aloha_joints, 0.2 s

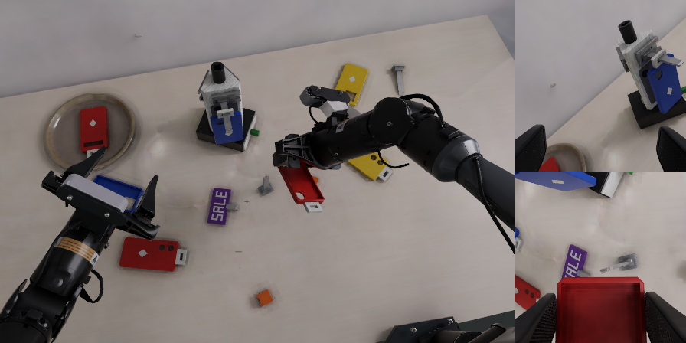R joints 8 100 -70 34 46 0, 368 -109 161, 25 49 -83, 0 -86 -51, 59. L joints -14 81 -34 32 -27 1, 371 160 243, 85 -44 -29, -52 -72 -45, 80. Camera 116 11 764, 37 -8 -92, -21 -98 0
[-0.252, 1.410, -0.592, 0.565, -0.470, 0.023, 0.80, 0.135, 1.753, -1.220, 0.590, 0.810, 0.004, 0.60]

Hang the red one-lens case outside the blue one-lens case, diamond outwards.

[-0.277, 1.334, -0.491, 0.629, -0.607, 0.029, 0.80, 0.190, 1.724, -1.243, 0.586, 0.833, 0.212, 0.19]
